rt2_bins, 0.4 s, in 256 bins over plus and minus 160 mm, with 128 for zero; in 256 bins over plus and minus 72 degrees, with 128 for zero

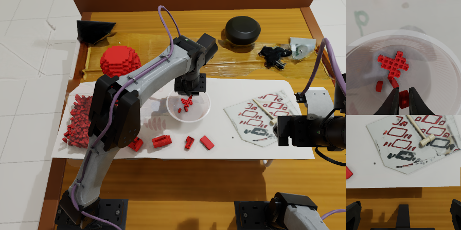R 195 -289 221, 41 1 -91, 0 -100 -1, 89. L 394 -36 81, 12 -7 -99, -6 -100 6, 9. Camera -1 0 700, 44 4 -89, 2 -100 -4

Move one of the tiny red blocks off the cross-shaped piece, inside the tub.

0 128 128 128 128 128 128 2 128 128 127 128 128 128 247
